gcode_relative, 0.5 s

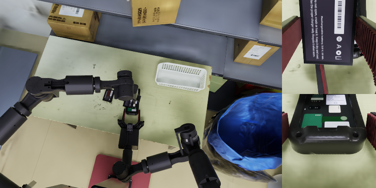R 417 -33 17, 91 13 -39, 14 -99 -1, 72. L 461 -10 72, 1 0 -100, -4 -100 0, 52. Camera 149 -137 1238, 29 6 -95, 21 -98 0

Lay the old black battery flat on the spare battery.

T1 G91 G1 X0.0 Y0.0 Z0.0 A0.0 B0.0 C0.0 S61.4
T2 G91 G1 X16.2 Y117.8 Z-34.7 A0.6 B1.3 C-0.8 S48.0
